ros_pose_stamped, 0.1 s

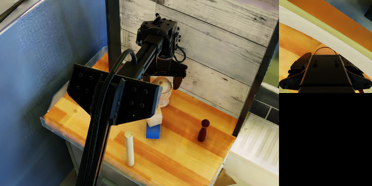R 433 133 68, 3 2 -100, 54 -84 0, 55. Camera 3 -112 667, 50 35 -79, 58 -82 0
pose: {position: {x: 0.4327, y: 0.1331, z: 0.0681}, orientation: {x: -0.959, y: -0.283, z: -0.019, w: 0.006}}
gripper: {position: 0.0547}

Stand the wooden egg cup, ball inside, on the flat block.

pose: {position: {x: 0.4321, y: 0.1327, z: 0.0586}, orientation: {x: -0.959, y: -0.283, z: -0.017, w: 0.007}}
gripper: {position: 0.0555}
